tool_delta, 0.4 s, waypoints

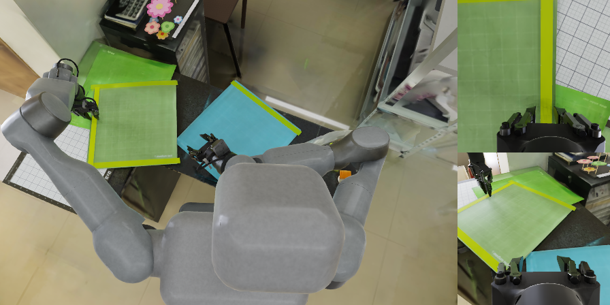R -106 1077 389, -51 68 53, 72 0 69, 59. L -513 1187 524, 0 100 0, -100 0 -4, 31. Camera 1209, 1 95 31, 100 -1 0

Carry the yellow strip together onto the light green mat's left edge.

R500500500500500500501 L500501450500500500502
